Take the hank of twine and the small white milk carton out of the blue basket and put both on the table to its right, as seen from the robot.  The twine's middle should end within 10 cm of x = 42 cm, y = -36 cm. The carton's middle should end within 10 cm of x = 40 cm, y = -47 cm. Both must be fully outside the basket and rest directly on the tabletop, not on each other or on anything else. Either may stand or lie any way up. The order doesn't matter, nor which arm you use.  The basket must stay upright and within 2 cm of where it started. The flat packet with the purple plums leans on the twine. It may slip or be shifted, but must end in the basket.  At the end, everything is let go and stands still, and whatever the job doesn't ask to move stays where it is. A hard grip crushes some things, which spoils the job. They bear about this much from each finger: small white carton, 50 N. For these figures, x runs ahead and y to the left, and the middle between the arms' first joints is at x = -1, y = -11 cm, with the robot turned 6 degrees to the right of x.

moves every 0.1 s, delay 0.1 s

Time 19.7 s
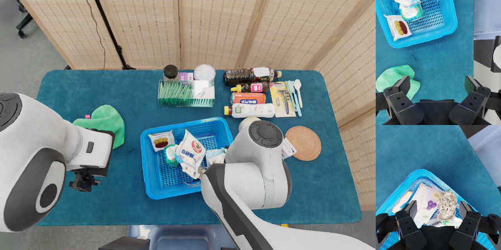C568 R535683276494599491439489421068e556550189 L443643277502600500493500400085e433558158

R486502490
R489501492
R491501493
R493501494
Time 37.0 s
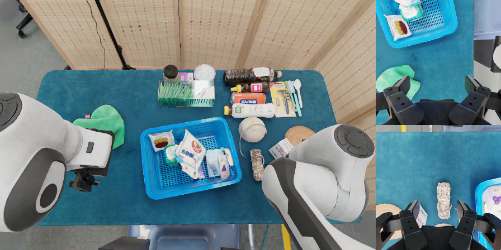C568 R580669275503600499400503500060e554550175 L443643277502600500493500400085e433558158

R504460478501498503500
R500478485501498503500
R497492490500498503500
R496500492499498503500
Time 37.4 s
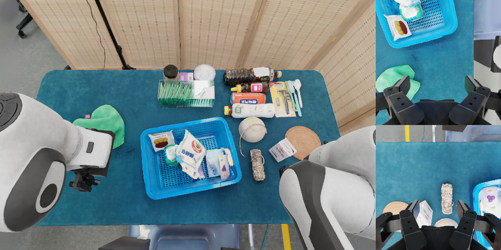C568 R583658272503600501400503500060e551552164 L443643277502600500493500400085e433558158

R496503492499499503500
R496503493499499503500
R496503493499499503500
R496503493499499503500
R496503493499499503500
R496503493499499503500
R497502494
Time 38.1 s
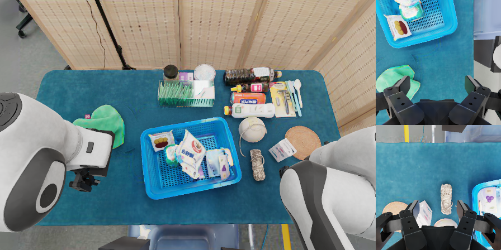C568 R582659271501600500400501500060e550553164 L443643277502600500493500400085e433558158

R498501495
R498500496
R498500497
R498500498
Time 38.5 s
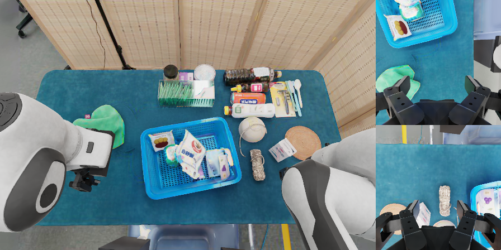C568 R582659271500600500400500499060e550553164 L443643277502600500493500400085e433558158

R498499498
R498499498
R498499498
R498499498
R498499498
R499499498
R500499498
hold
